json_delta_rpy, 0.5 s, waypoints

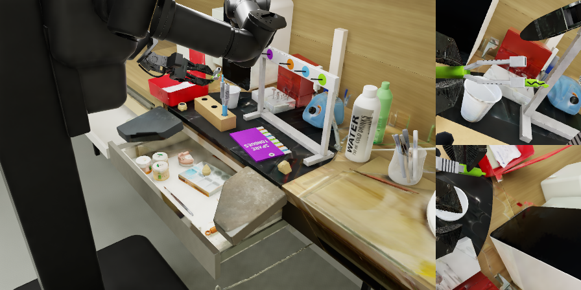R 544 98 200, 40 53 -75, 85 -52 9, 16. L 480 182 121, 88 -28 -37, -46 -39 -80, 18. Camera -380 -1075 737, 49 70 -52, 81 -58 -1

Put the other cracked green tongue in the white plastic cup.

{"right": {"position": {"x": -51.1, "y": -37.2, "z": 30.0}, "rotation": {"roll": 6.2, "pitch": -1.0, "yaw": -1.5}, "grip": 0.27}, "left": {"position": {"x": -0.4, "y": 0.4, "z": -0.2}, "rotation": {"roll": 0.8, "pitch": 0.1, "yaw": -0.1}, "grip": 0.00}}
